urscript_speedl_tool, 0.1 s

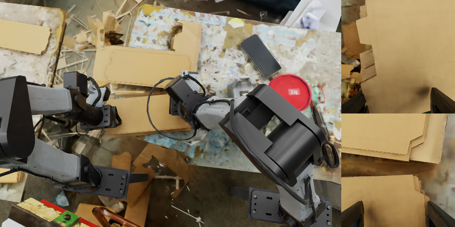R -18 806 238, -22 89 41, 97 23 3, 60. L -259 800 167, 23 97 0, 97 -23 6, 61. Camera 868, -7 97 24, 100 7 0

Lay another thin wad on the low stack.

speedl(in_tool([-0.016, -0.014, 0.015, 0.09, 0.04, -0.02]), a=5) # right
rq_move(99) # right
speedl(in_tool([0.002, -0.018, 0.024, 0.05, -0.02, -0.01]), a=5) # left
rq_move(99) # left
